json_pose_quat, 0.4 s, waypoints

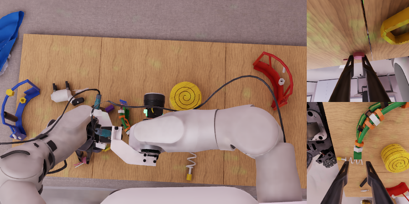R 218 30 156, -1 1 -100, 99 -10 -1, 25. L 195 184 31, -47 11 -88, -32 -95 4, 13. Camera 141 26 1058, 18 0 -98, -3 -100 0
{"right": {"position": [0.218, 0.030, 0.156], "rotation": [0.007, -0.742, -0.671, 0.002], "gripper": 0.025}, "left": {"position": [0.195, 0.184, 0.031], "rotation": [0.018, -0.956, 0.160, 0.247], "gripper": 0.013}}

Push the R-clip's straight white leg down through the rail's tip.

{"right": {"gripper": 0.026}, "left": {"position": [0.195, 0.182, 0.035], "rotation": [0.018, -0.957, 0.160, 0.242], "gripper": 0.000}}
